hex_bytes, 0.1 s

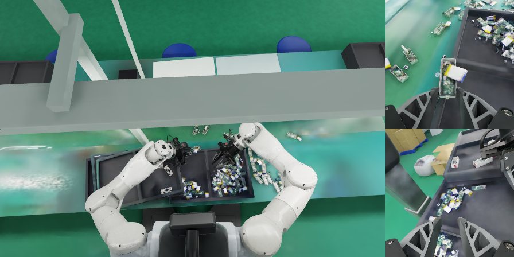R 116 1130 250, -66 54 -52, -41 32 85, 24. L -15 1193 343, 62 75 21, 32 1 -95, 22. Camera 1315, 0 93 37, 100 0 0

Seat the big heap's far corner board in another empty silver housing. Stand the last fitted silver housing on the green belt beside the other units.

7FF804804800800800B3381B7A780C8E77F96FAF01
